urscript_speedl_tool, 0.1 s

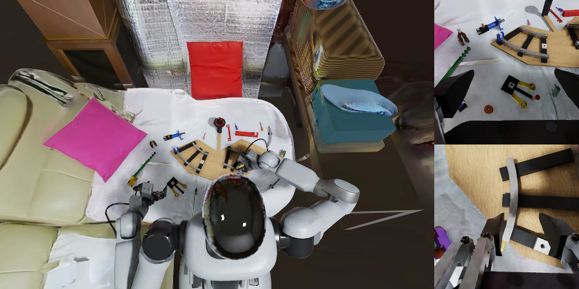R 130 1290 534, -41 88 25, 51 -1 86, 45. L -310 1121 373, 19 58 79, 98 -1 -22, 98. Camera 1396, 0 88 47, 100 1 0

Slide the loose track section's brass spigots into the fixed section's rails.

speedl(in_tool([-0.015, -0.026, 0.003, -0.21, 0.09, 0.55]), a=5) # right
rq_move(140) # right
speedl(in_tool([0.000, 0.000, 0.000, 0.00, 0.00, 0.00]), a=5) # left
rq_move(0) # left
